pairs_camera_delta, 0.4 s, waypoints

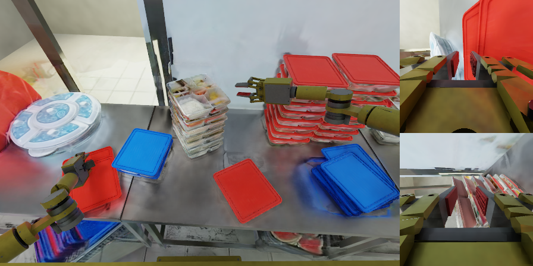R 169 -183 801, -81 -17 56, 27 74 61, 34. L -508 115 858, -29 -20 94, 21 94 27, 22. Base. Head 0 49. Camera 810, 0 -65 -76

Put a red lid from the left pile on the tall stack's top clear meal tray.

R: position x=+0 y=+0 z=+0 grip=+1 | L: position x=+47 y=+86 z=-91 rotation rx=+16.3 ry=+2.8 rz=+9.6 grip=+5 | base forward=+0 left=+0 turn_left=+0.0 | head pan=+0.0 tilt=-0.1
